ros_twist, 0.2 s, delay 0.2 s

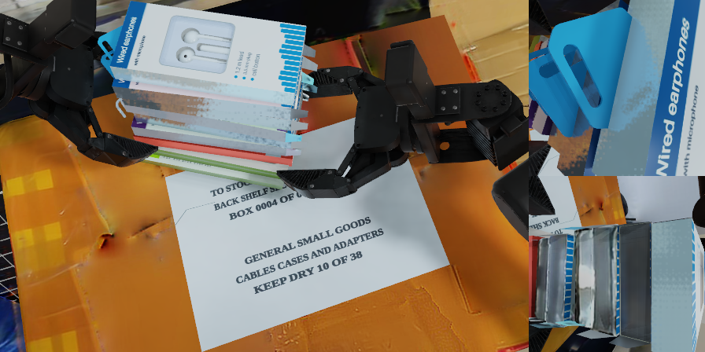R 465 -49 66, 29 86 -42, 95 -32 0, 108. L 513 82 56, -6 -72 -69, -100 7 1, 108. Camera 150 17 704, 37 -6 -93, -17 -99 0

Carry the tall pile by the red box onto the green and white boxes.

right_twist: {linear: {x: -0.028, y: -0.084, z: 0.076}, angular: {x: 0.00, y: 0.00, z: 0.00}}
right_gripper: {position: 0.108}
left_twist: {linear: {x: -0.017, y: 0.074, z: 0.046}, angular: {x: 0.17, y: 0.02, z: 0.63}}
left_gripper: {position: 0.108}
